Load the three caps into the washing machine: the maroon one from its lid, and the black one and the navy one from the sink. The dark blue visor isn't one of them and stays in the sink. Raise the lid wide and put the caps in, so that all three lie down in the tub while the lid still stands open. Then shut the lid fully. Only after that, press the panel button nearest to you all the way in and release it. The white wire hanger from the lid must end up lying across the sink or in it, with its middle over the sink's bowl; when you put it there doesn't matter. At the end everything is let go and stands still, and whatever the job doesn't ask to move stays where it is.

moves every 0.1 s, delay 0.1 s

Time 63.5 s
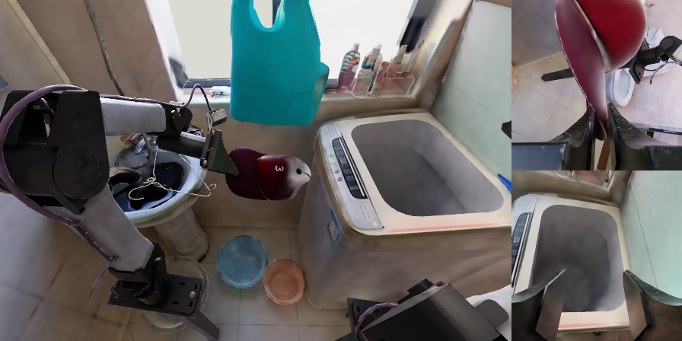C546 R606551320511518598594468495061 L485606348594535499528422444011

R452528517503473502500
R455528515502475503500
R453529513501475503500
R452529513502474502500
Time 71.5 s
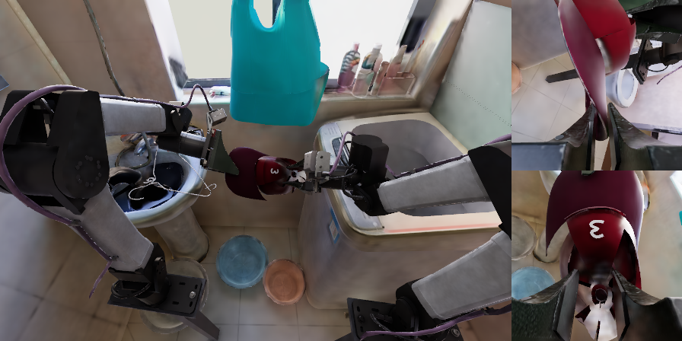C546 R517608346405514529516445582036 L484606349594535500528424441011

R501490507506502500490 L500499498
R501491506506502500490 L500500497
R501492505505501500490 L500501497
R501494504504501500490 L500501497497500501490
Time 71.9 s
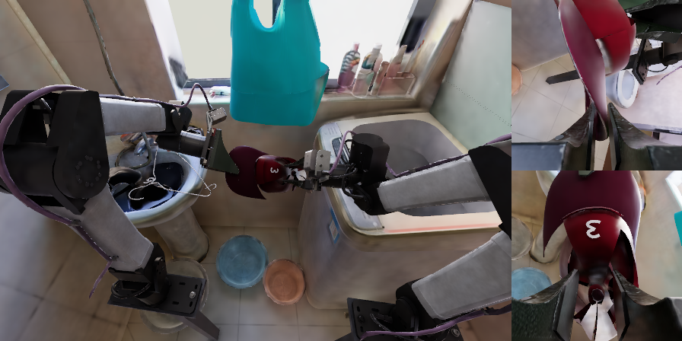C546 R517606347405513530517443580036 L485606349594534500527424440012

R501495503504501500490 L499501497497499501490
R501496502504501500490 L499501497497499501490
R501496502503500500490 L499502497497499501490
R501497501 L499502497497499501490
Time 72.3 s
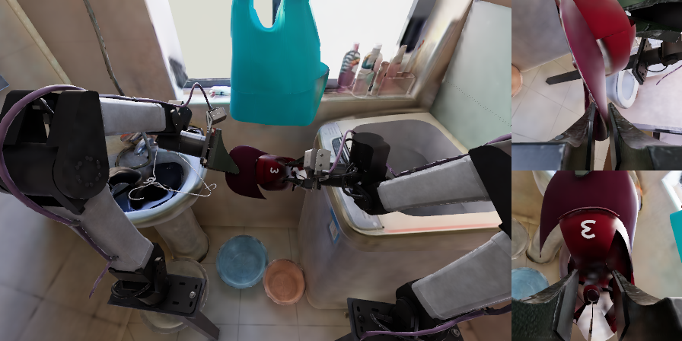C546 R517606348406513531518442579036 L485606349594534500527425440012

L499502497497499501490
L499502497497499501490
L500502497497500501534
L500503497497500501534
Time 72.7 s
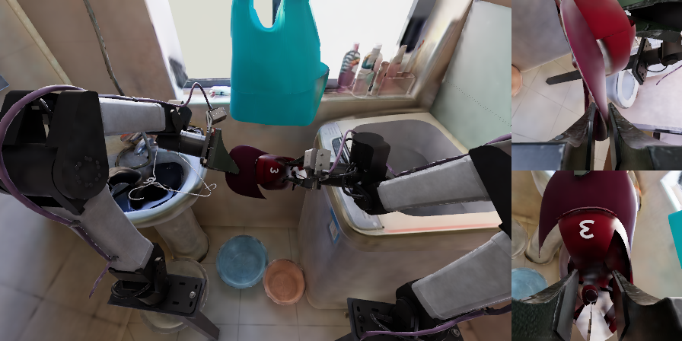C546 R517605348406512531518440578035 L485605349594534499527423442015

R500503496498499500468 L499504500501500502526
R500511492491499500475 L497508507509501503500
R500512492490500500476 L497509507510502503500
R500512492490500500476 L498508507511502503500
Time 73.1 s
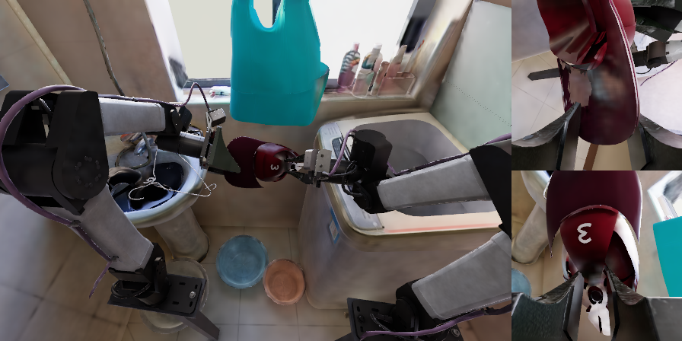C546 R516602350406510532517433572025 L485604346595532497527417450045

R500512492490500500490 L498508507510502503500
R501512493490500500490 L484503507508501503500
R501512493491500500490 L470497508507500503500
R501512494493499499490 L459490508504500503500
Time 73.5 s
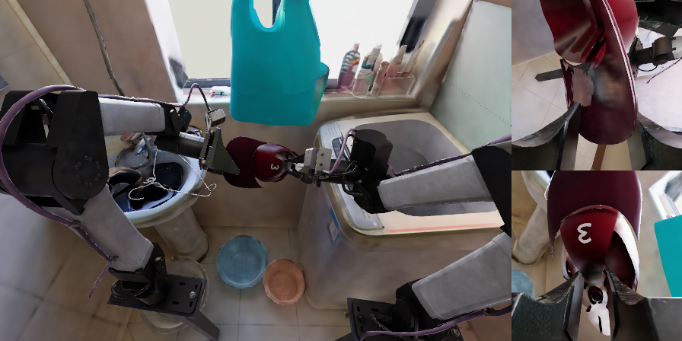C546 R517602350406510532518435574025 L483605347594533498527421446045

R500512494494499499490 L467489506503501502500
R501497498492502497490 L470492504501499504512
R502480503490505496490 L469497504499497506512
R503463510490509495490 L463499511497493508508
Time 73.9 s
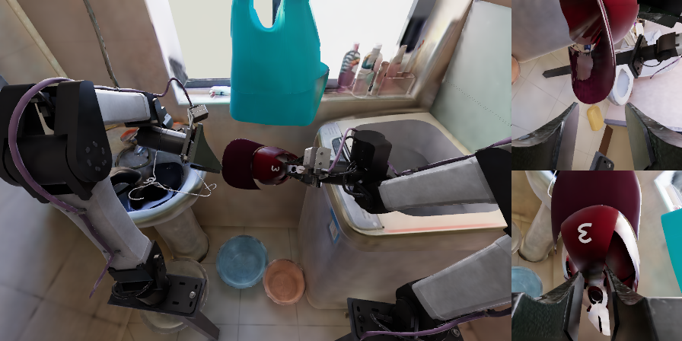C546 R517603349407514534520440578025 L472603349593536501531422446053

R501465513494507496490 L469500513498494507500
R504471510490509494490 L476501510498495506500
R509480506485510492490 L481501508498496505500
R510476504485511492490 L482501510498496505500
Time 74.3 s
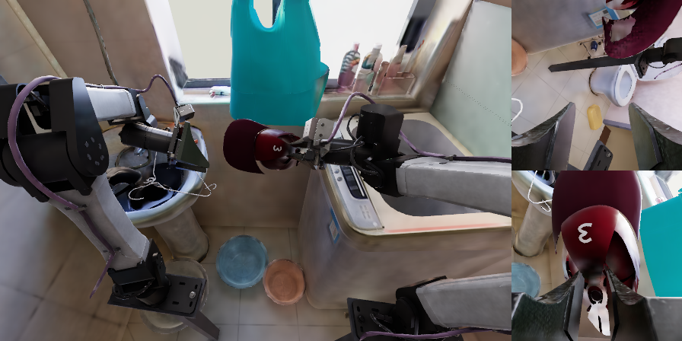C546 R519590353411519542525443578024 L464603350591541507539422451057

R519471503487513491490 L478501513498495506500
R526475501485514490490 L477502514498494507500
R523487499487511491490 L481501511498495505500
R529491497486512490490 L480502511497494506500
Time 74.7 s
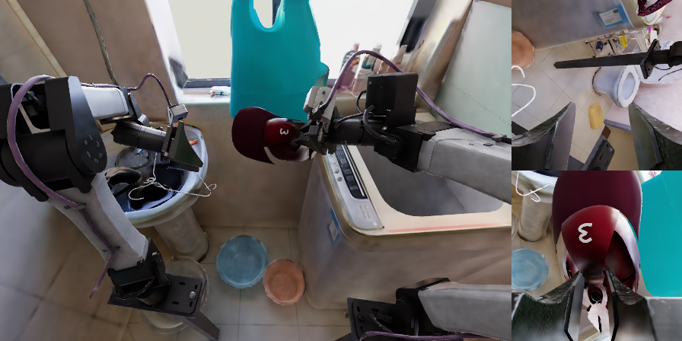C546 R525580355420531552532450580024 L458604352588546511545423454057

R536493496486513488490 L478502512497493506500
R531491497489510490490 L481501512497494505500
R534486497491510490490 L479501513497493505500
R537489495490511489490 L478502513497493506500
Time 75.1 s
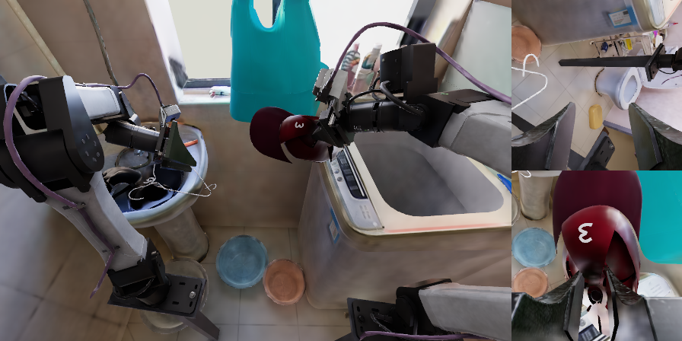C546 R534577355431545557540458581024 L453605353586549515551424459057

R533491495492509490490 L480502512497494505500
R535490496492509489490 L478502513497493506500
R537493495490510488490 L477503514497493506500
R534494496490509489490 L479502513498494506500
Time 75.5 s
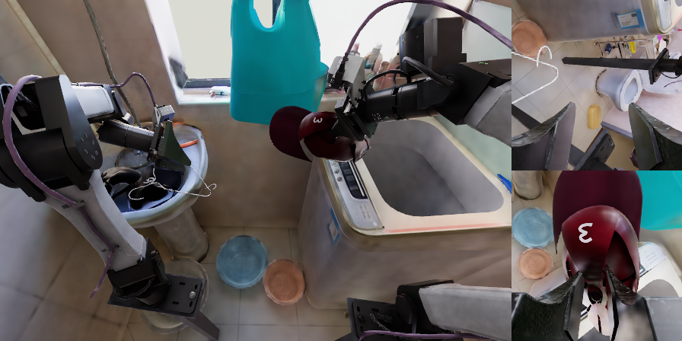C546 R545573353444556561547461579024 L448605355583553518556425464057

R537497498490510489490 L477502513498493506500
R539502498488510489490 L476503513498493506500
R536503499489509490490 L477503514498493506500
R538501502490510489490 L476503514498493506500
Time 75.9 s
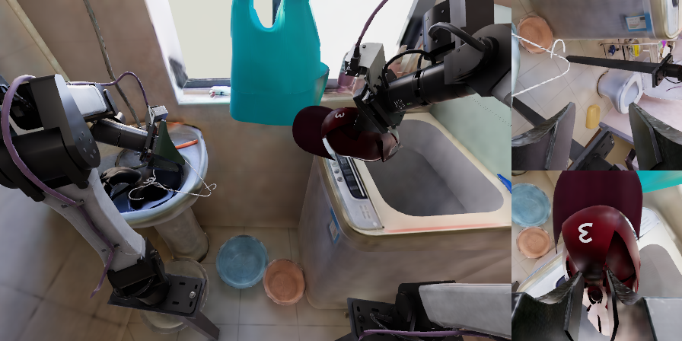C546 R557570352459566563555463575024 L443606356579557521561426470057

R540500504490510489490 L475503515498493507500
R538500505490510490490 L476503515499493507500
R540501509491510490490 L475503514499493507500
R540502511491511489490 L475504514499493507500
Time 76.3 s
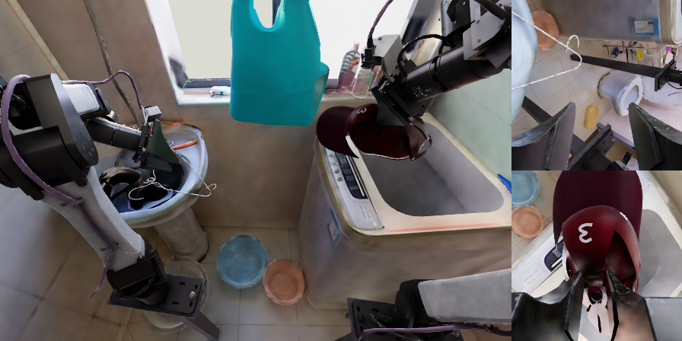C546 R569568353474574562562463570024 L438607357576561523565428476057

R539502513492510490490 L474504515500493507500
R542502516492511489490 L474504516500493507500
R544503516492512490490 L473504516500493507500
R544504517493512490490 L473504517500493507500
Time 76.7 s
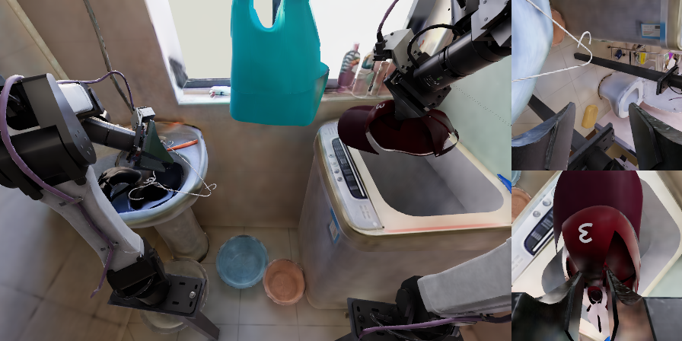C546 R581567356489579560568462563024 L433607357572565525569430482057

R545506517493512490490 L472504516500493508500
R545508517492513490490 L472504516500493508500
R545508518493513490490 L472504516500493508500
R545514518492513490490 L471504516500492508500
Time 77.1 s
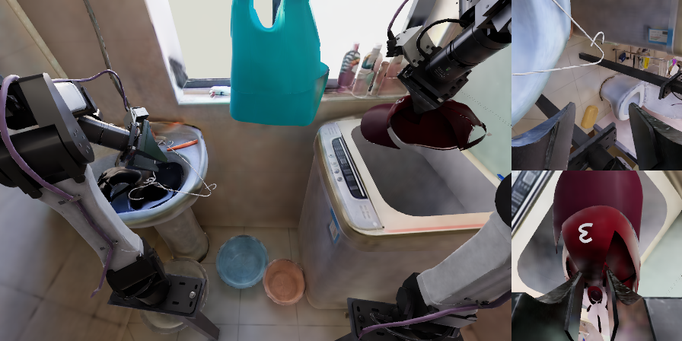C546 R595567361505582557572458554024 L428608359568568528573432488057

R544520518491514491490 L471505515500492508500
R542523518491515492490 L471505515500492508500
R534531519490514493490 L471504516500493508500
R527538519490513495490 L471504516500493508500
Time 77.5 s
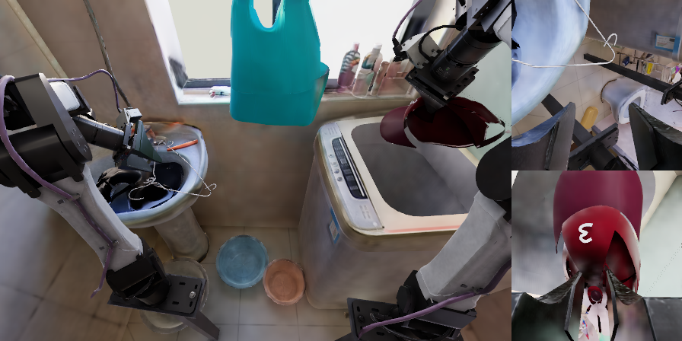C546 R607571367520585549576455547024 L423609360563572530576435494057

R522543520490513496490 L471504516500493508500
R517533518493510497490 L475503514500494507500
R513534519494509498490 L475504514501494507500
R511535520496508498490 L474504514501493507500
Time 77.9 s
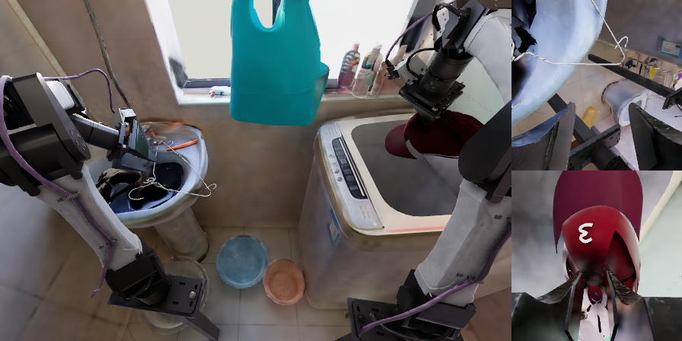C546 R612583370527589536580458544024 L418610361559575531579438499057

R510541522495509498490 L472504514501492507500
R509537520496507499490 L474503514501493507500
R507543517495507500490 L473503515501494507500
R505544516496506500490 L473503515501494508500
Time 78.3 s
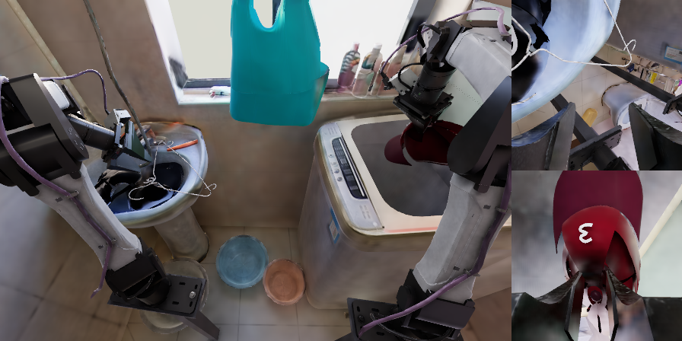C546 R615592373530591530583460539024 L414610361555577532580440505057

R504550516495507500490 L470504515500493508500
R503548513494506500490 L474504513501494507500
R503553511494506502490 L473504514501493507500
R502555508496506503490 L472504514501493508500
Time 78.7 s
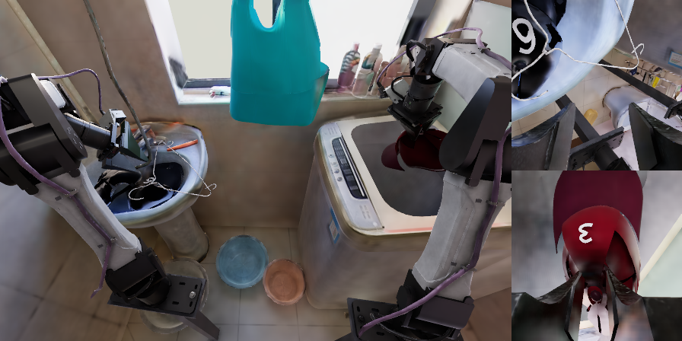C546 R616602376531591526586461534024 L410611362552579533582443509057

R503559508497507504490 L470504515500493508500
R503551507497505504490 L472503514501494508500
R505553506499506505490 L472503514501494508500
R506555502502507507490 L472503513501493508500
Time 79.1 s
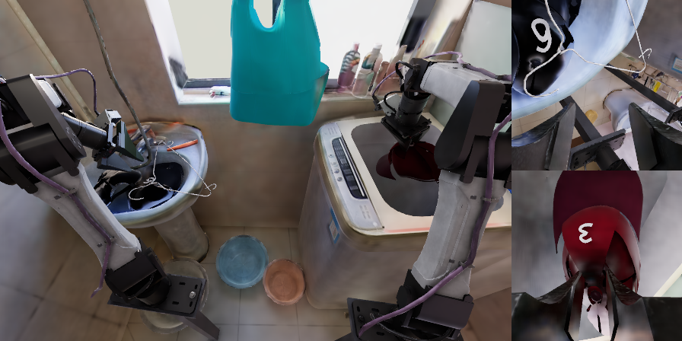C546 R616614378530593523588464530024 L406611363548581533583446514057

R508560499504509510490 L469503514501492508500
R507549500504507509490 L472503513501493508500
R506545503507506509490 L471504514501493508500
R504546505509506509490 L471504514501493508500
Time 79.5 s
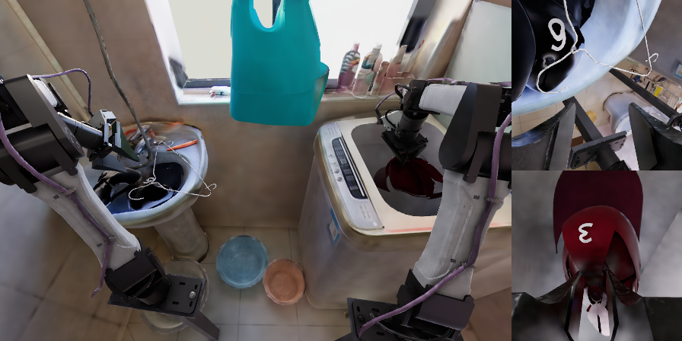C546 R619627375527594522592468521024 L402612363543583534584449518057

R502554500509507511490 L468504515501493509500
R502542502507506510490 L471503513501493508500
R502540505508505508490 L470503513501493508500
R501543508508505508490 L470503513501493508500
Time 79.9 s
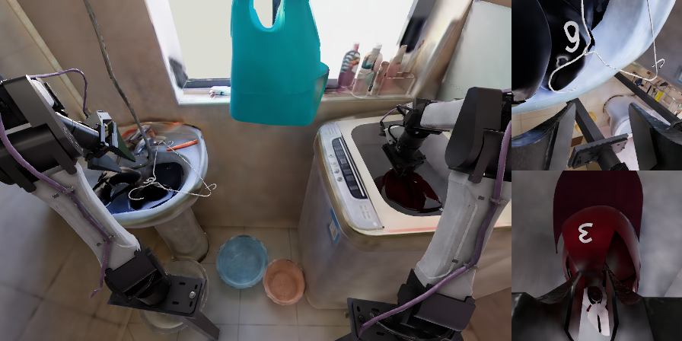C546 R621639372523594526596474512024 L398613363539585534585452523057

R498556502506505509490 L467504514501492509500
R498551500504504508490 L471503513501493508500
R498554499503503507490 L470503513501493509500
R497554501504503507490 L469503513501493509500
